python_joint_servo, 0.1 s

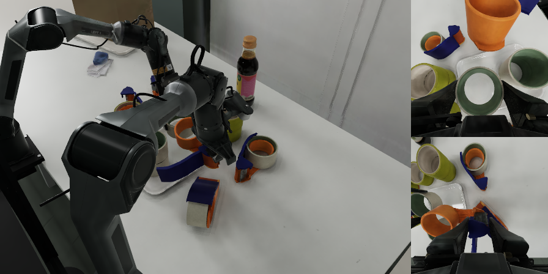R joints 22 92 -72 4 62 31, 322 -162 164, 20 11 -97, -18 -97 -15, 40. L joints -20 119 -92 -38 63 101, 377 32 101, -6 -53 -85, -96 27 -11, 86. Camera -74 -582 749, 48 54 -69, 75 -66 0
right.servo_j([0.386, 1.614, -1.256, 0.064, 1.077, 0.543])
right.gripper.move(0.040)
left.servo_j([-0.353, 2.082, -1.603, -0.664, 1.108, 1.758])
left.gripper.move(0.086)

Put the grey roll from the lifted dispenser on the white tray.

right.gripper.move(0.000)
left.servo_j([-0.346, 2.095, -1.604, -0.675, 1.116, 1.771])
left.gripper.move(0.045)
